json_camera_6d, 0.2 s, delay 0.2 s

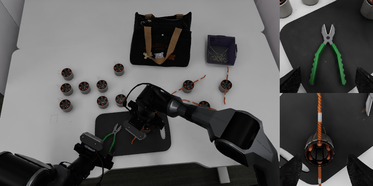R 18 106 873, -4 42 91, -79 -56 23, 62. L -131 195 860, 34 -23 91, 88 42 -22, 72. Camera 897, -1 -44 -90
{"right": {"position": [0.018, 0.106, 0.873], "rotation": [-0.608, 0.711, -0.353, -0.793, -0.565, 0.228], "gripper": 0.062}, "left": {"position": [-0.131, 0.195, 0.860], "rotation": [0.337, -0.876, -0.345, 0.877, 0.425, -0.223], "gripper": 0.072}}

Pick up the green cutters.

{"right": {"position": [0.024, 0.111, 0.874], "rotation": [-0.596, 0.723, -0.349, -0.803, -0.536, 0.261], "gripper": 0.063}, "left": {"position": [-0.131, 0.195, 0.860], "rotation": [0.338, -0.875, -0.346, 0.876, 0.426, -0.224], "gripper": 0.072}}
